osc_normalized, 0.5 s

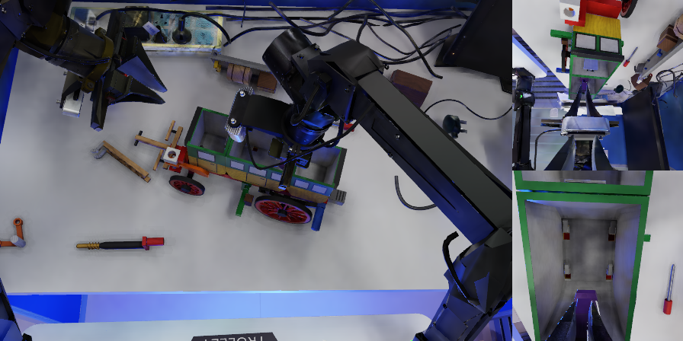R 311 -86 157, 5 17 -98, 95 -30 -1, 12. L 352 95 266, -8 -70 -71, 99 -11 -1, 16. Camera -4 10 856, 38 -7 -92, -4 -100 6

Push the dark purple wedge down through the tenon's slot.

[-0.001, -0.001, -0.082, 0.000, 0.000, 0.000, 1.00, 0.000, 0.000, 0.000, 0.000, 0.000, 0.000, 0.64]
